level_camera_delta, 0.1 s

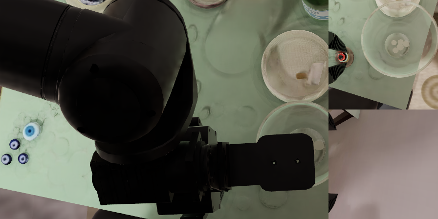R 233 692 243, -1 59 81, 100 -2 3, 94. L -161 828 25, 0 100 1, 4 0 -100, 17. Camera 859, -25 96 11, 97 25 0

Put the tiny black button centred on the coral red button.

L499491499500500500509
